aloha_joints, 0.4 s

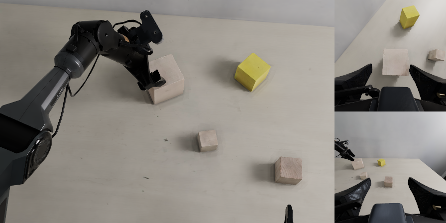R joints 5 1 -1 -5 19 3, 179 -298 183, 97 3 -24, 4 -100 1, 100. L joints -21 136 -116 -26 55 55, 510 56 107, 27 -45 -85, -86 -51 -1, 100. Camera 6 -38 944, 42 5 -91, 11 -99 0
[-0.367, 2.368, -2.022, -0.459, 0.951, 0.952, 1.00, 0.092, 0.022, -0.021, -0.086, 0.331, 0.053, 1.00]

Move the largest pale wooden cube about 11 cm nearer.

[-0.376, 2.384, -2.065, -0.470, 0.976, 0.955, 1.00, 0.092, 0.022, -0.021, -0.086, 0.331, 0.053, 1.00]
